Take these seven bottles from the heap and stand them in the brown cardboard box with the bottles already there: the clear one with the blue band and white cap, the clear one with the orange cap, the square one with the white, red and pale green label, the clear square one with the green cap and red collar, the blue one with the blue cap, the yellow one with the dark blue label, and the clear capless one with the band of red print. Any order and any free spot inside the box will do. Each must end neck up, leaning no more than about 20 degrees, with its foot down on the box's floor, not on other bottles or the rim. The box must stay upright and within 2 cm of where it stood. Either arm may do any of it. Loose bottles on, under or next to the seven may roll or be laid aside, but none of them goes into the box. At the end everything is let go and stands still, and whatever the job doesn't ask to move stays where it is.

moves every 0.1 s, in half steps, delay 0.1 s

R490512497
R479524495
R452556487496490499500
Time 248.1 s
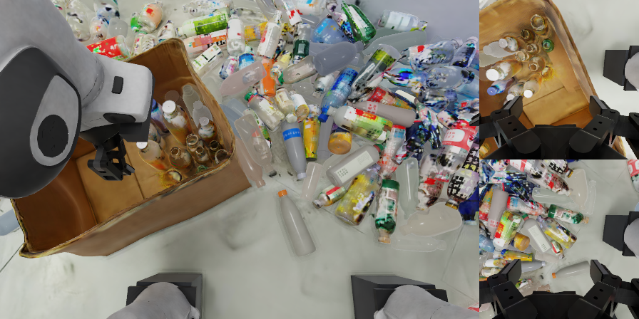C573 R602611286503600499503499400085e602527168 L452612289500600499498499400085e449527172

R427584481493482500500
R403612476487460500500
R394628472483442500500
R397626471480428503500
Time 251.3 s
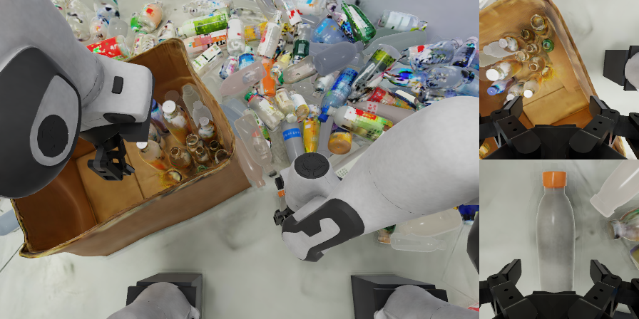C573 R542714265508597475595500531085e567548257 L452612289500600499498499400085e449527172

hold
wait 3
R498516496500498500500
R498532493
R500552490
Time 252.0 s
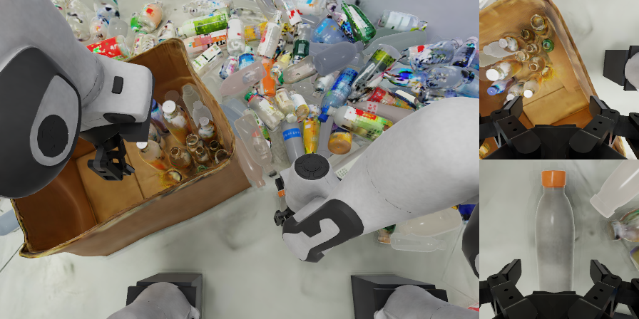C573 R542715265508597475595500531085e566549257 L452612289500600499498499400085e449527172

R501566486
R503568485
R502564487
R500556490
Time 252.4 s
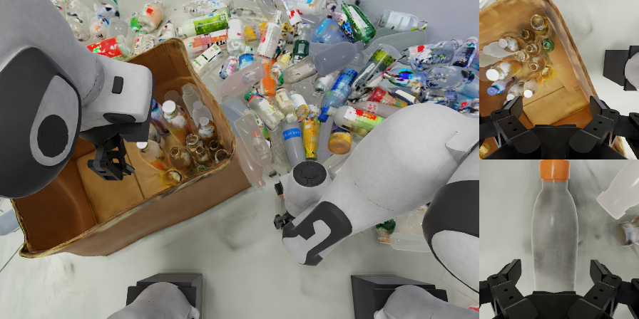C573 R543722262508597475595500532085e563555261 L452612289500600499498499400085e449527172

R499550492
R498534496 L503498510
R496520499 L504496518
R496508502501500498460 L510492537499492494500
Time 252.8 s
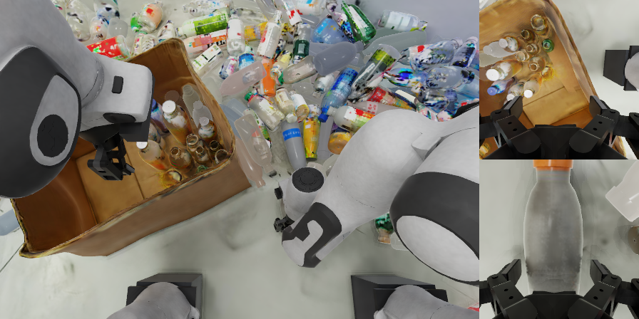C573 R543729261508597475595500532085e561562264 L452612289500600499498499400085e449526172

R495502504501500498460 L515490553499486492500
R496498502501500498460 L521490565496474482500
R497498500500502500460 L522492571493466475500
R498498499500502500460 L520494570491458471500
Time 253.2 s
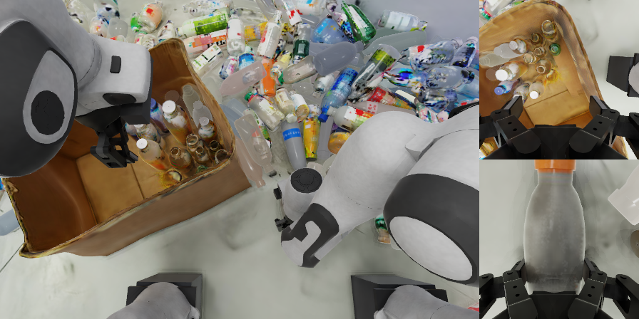C573 R543730261508597476594500533054e560563264 L455609296506600500506500400085e449524178

R500498500500502500460 L516496566488454469500
R499484502500502500460 L514496562487452468500
R498468503500502500460 L513496560485452467500
R498434509500502500460 L513494557484452468500
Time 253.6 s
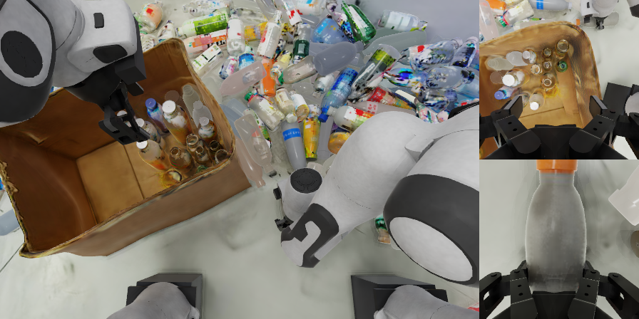C573 R543730261508597476594500533051e560562263 L457608303519598500525495403085e448522186

R498402513 L514494555481452469500
R504360525 L515492553478454466500
R508328533 L515490551475454467500
R515308543497496500490 L515490551473456465500
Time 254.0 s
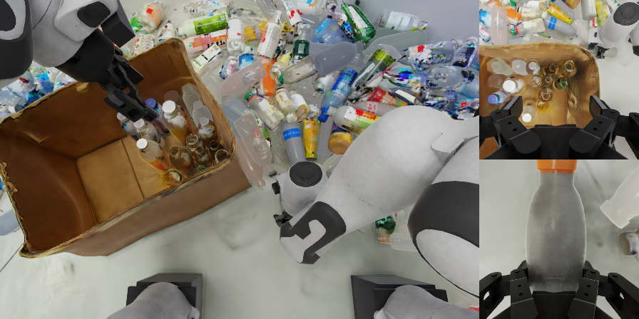C573 R541721265508597477594500533051e563554259 L459606311535594500545483412085e448520194

R522300551496490502490 L514490552472456467500
R528302553496476505490 L514490552469458467500
R532306554494466508490 L514490552468458466500
R527314555494454511490 L514490552468460466500
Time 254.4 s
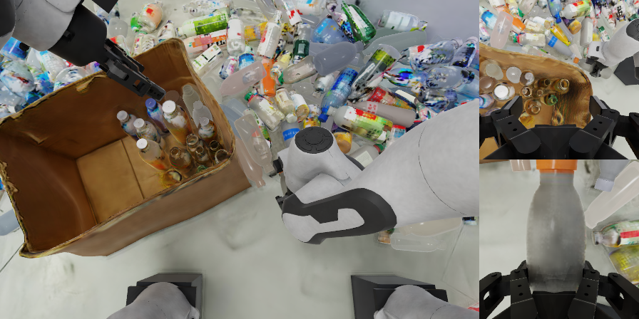C573 R541693277508597477591502541051e577535246 L462604318551586499560464429085e447519204

R520320557493448512490 L512490554466460465500
R501328566492444514490 L512490554463462465500
R486334572493442517490 L512490554462464467500
R467344578496442522490 L514490555461466466470
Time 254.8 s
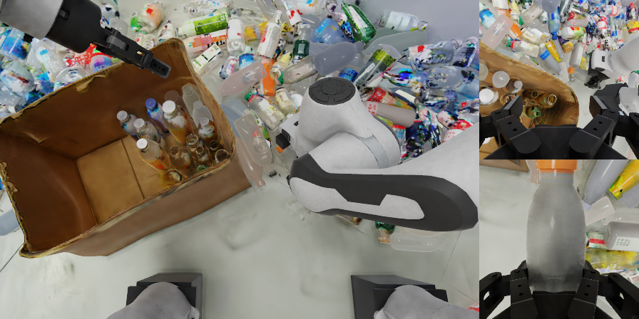C573 R543671288509597478579507561051e586526235 L464603324563578499565447446085e446519212

R455354584498442526490 L514490555461466466470
R442366589503442532490 L513490557459468467473
R431376593508442536490 L512488558458470466483
R419388597511442538490 L514486562459472467492
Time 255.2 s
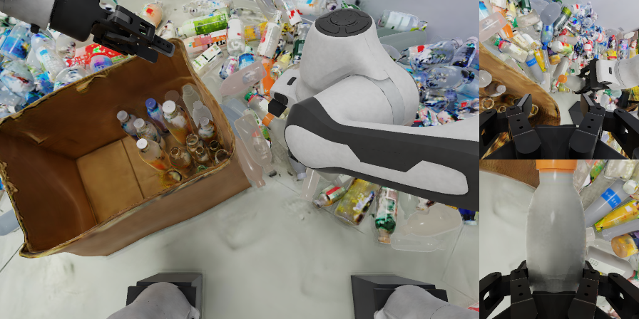C573 R536650303503599484556512582051e589524230 L466601331575567498563429468059e445520221

R412398599514442538490 L513486567459474467500
R402408602515444536490 L513486570465480474500
R394418606518444536490 L514486572469484477500
R388426611518452533490 L511488566479492485500
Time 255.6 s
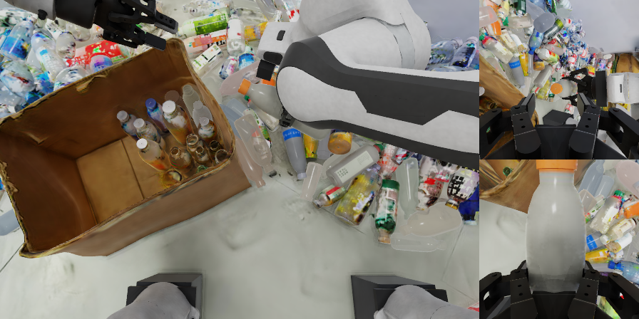C573 R524634319490599494529509595051e589524231 L468599339583555498555417489055e444523231

R385432619519458531490 L508490556484496488500
R394440610514470525490 L504494538490498493500
R401446603509478522490 L504496525492500494500
R421458581504486515490 L503496512495500494500
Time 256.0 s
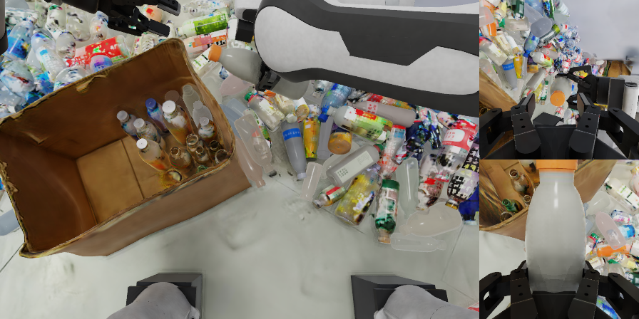C573 R508623337477597503509499600051e586528240 L469598346585552498552415496055e444525238

R438468561498490509490 L504496508495500494500
R461482533496492505490 L502496507496500495500
R477488515495494504490 L502498507496500495500
R486494502494494501490 L501498506
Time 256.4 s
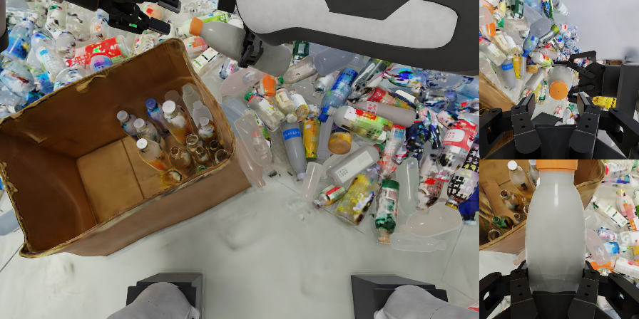C573 R502620345473596504507498600051e584532246 L470598346586551497551414496055e443526239

R494494495494494501490 L499500504
R495492494496494499490
R496492492497494500490
R495494494
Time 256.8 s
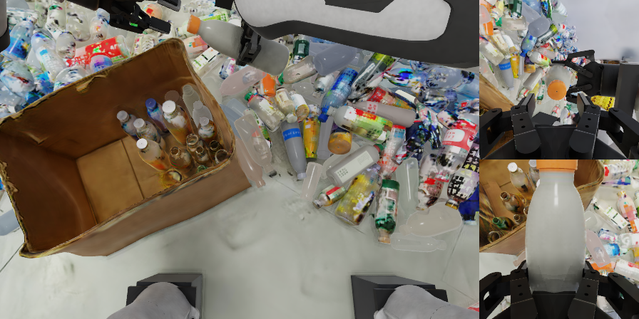C573 R501620345473596502506499600051e583533247 L470598347587550497550413497055e443526240

R498496496
hold
R504500501
R504502501
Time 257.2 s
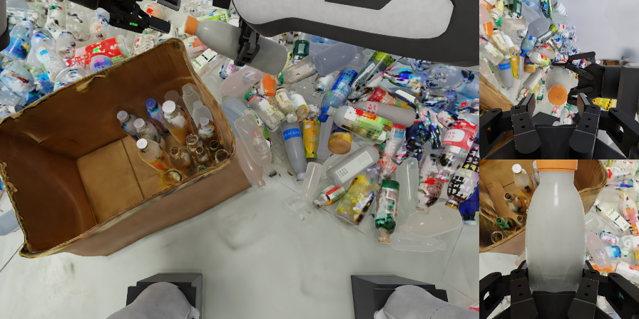C573 R500619345473596501504500600051e583533247 L470598347587550496550413497055e443526240

hold
hold
hold
hold
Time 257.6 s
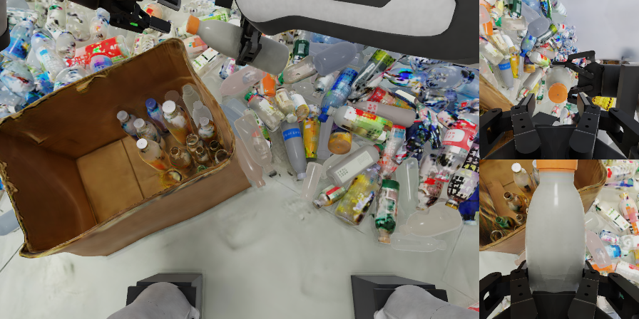C573 R501619345473596501504500600051e584533248 L470597347587550496550413497055e443526240

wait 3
L508504499502496501500
L517506500503494502500
L530514500508486503500
L538518499510478503500
L546524492510482503500
L548526486509486502500
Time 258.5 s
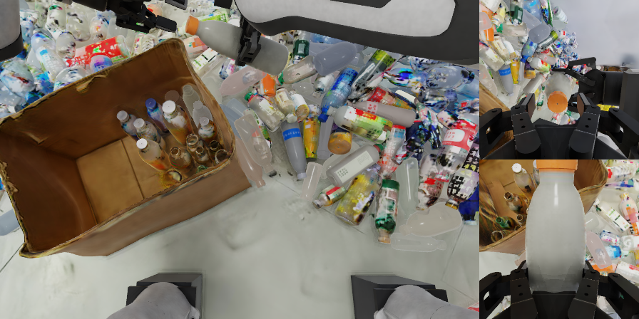C573 R500619345473596501504500600051e584533248 L473599349586550502550414498055e444525239

L543524485506492502500
L536522489506496502500
L522516491506498502500
L510512493506498502500
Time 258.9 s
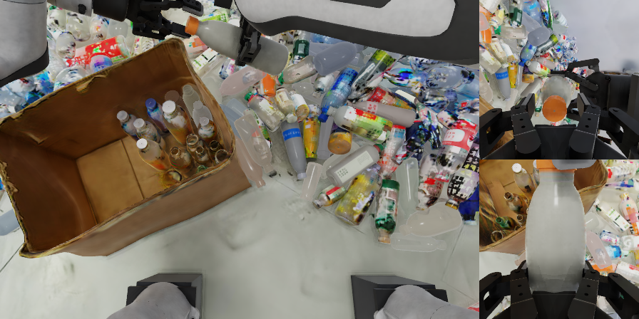C573 R500619345473596501504500600051e584533248 L479602348586550506550414499055e446524235

L504508495506498502460
L501506496506498502460
L501504496506498502460
L501504496506498502460
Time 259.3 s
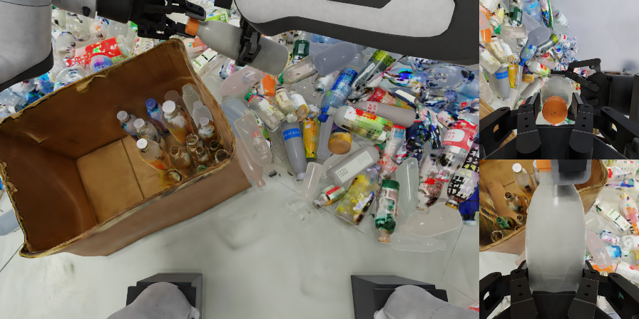C573 R500619345473596501504500600051e584533248 L480603348586551506551414500032e446524235

L504504495506500502468
L504502495504500501475
L504502495503500500476
R499496502 L504502495502502501476
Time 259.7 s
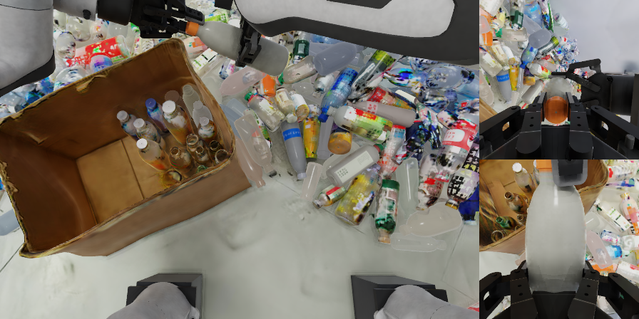C573 R500619345473596501504500600051e584533248 L480603348586551508551414498024e446524234

R499496502 L504500495
R499496502 L504500495
R499496502 L502502497
L502502497
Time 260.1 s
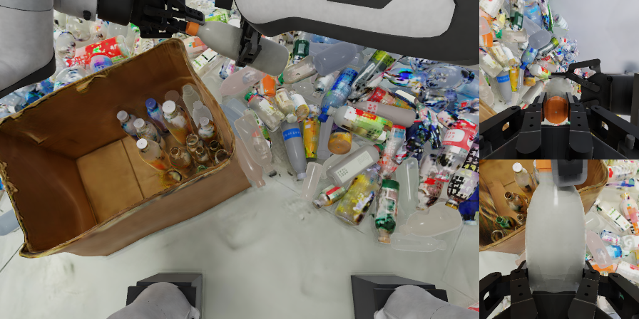C573 R501619345473596501504500600051e584533248 L480603348586551509551414498025e446523234

L502504497
L502504497
R498498503 L502504497
R498498503 L501504496
R498498503500502500534 L501504496
R498498503500502500534 L501504496
R498498503500502500534 L501504496
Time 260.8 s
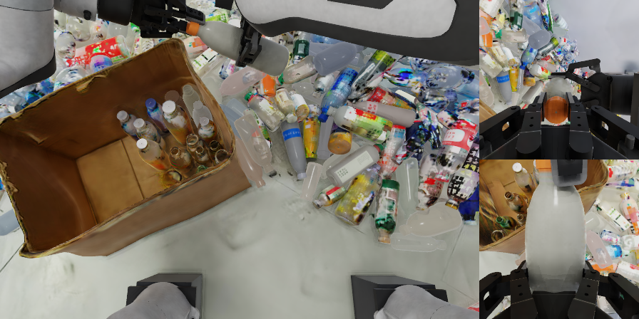C573 R501619345473596501505500600055e584533247 L480603348586551509551414497025e446523234

R500498500500500500527 L497502498
R502502497498498499518 L490498503
R501504496498498499509 L486496505
R501504496 L488496506
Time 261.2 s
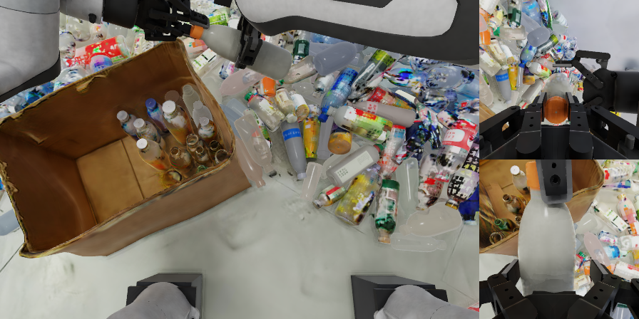C573 R500618345472596502505499600085e584533247 L481604347586551507551414497025e446523234

R501504496 L488494506
R502504497 L491494506
R502504497 L496494505
R504504498 L500496503
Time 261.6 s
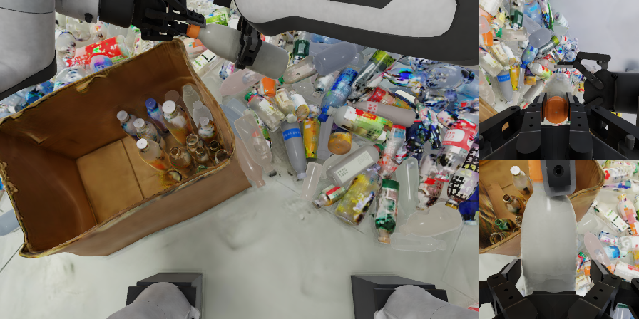C573 R500618345472596502505499600085e584533247 L480603347585551508552414497025e446523233

R504504498
R503502500
hold
hold
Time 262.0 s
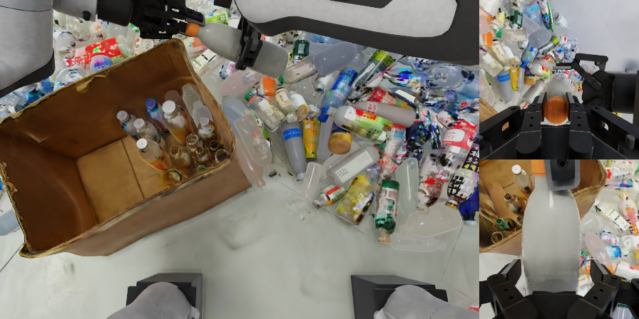C573 R500619345473596501505500600085e584533247 L480603347586551508552414497025e446523233

R512494501 L486500502
R523488499 L469496502
R550478497 L431490499499498502490
R575468493 L396486496498498503490
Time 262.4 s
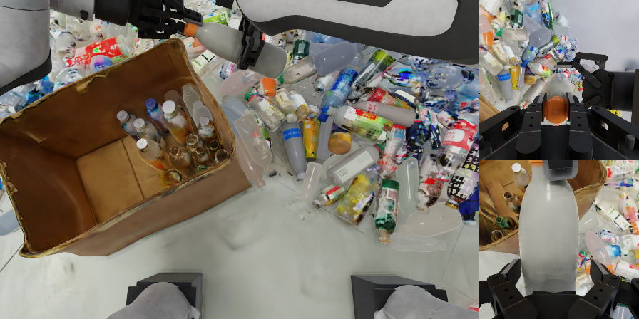C573 R501619345473596501504500600085e584533247 L478602347585551508552414497025e446523233

R606490481498506496500 L362484478494494518490
R627518472496512495500 L343484463492490531490
R619562461492530487500 L347484451490484544490
R602594456490544483500 L362480441489482552490
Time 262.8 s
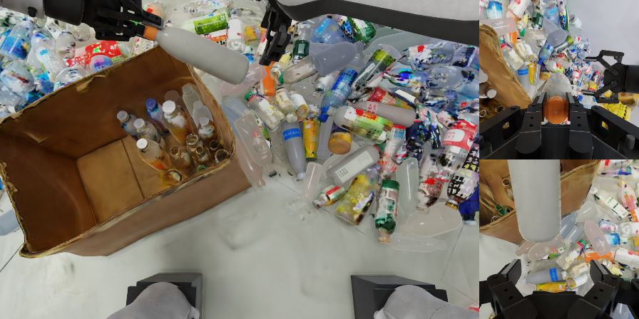C573 R517619345476597500509503600085e588530244 L454601343577563508563422503025e443522230

R574602460490558480500 L375478437488478556490
R558602466494566478500 L380482436490476560490
R549592474495570476500 L383488436493474560490
R544588480497572478500 L383492433496472559490
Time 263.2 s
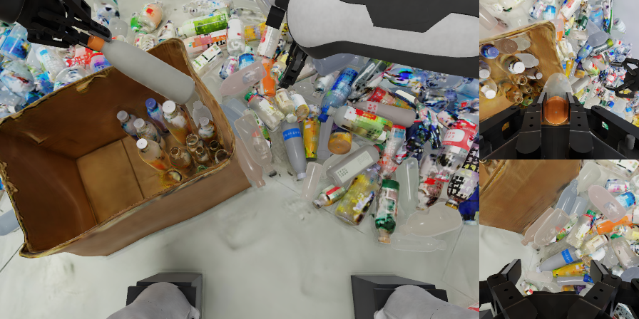C573 R527633340484599497534508594085e589529243 L435598335556582508581443514025e443520221

R542588484499572477500 L381496432496472559490
R541590488501574478500 L382498430499472559490
R540596490501574481500 L381506432500474560490
R536598492503574485500 L381516432502474558490
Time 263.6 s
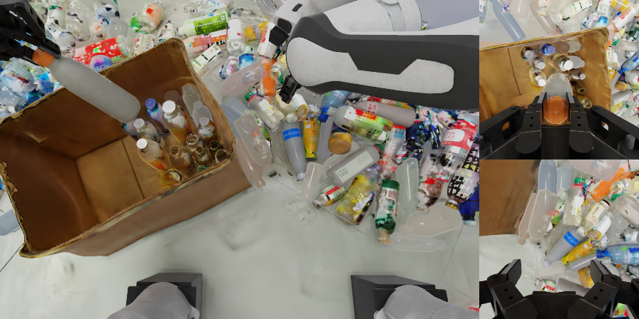C573 R534646336494600497566506575085e587530244 L415596325526596509592472529025e444519210

R535600493506576489500 L378544430503478550490
R532602494506576492500 L377568427505482541490
R529604494506576495500 L391608432504490525490
R525606493505576496500 L407636441505496514490
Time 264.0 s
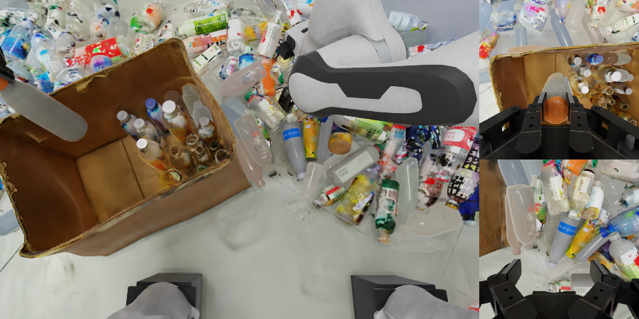C573 R540660334499600497589502545085e585533248 L394601316499600510592497540025e446519203

R521610495505576496500 L438664456504500505490
R517616497505576496500 L457682473504504501490
R510632500506570499491 L480694487503506500490
R504648501506564499491 L494698498503506500490
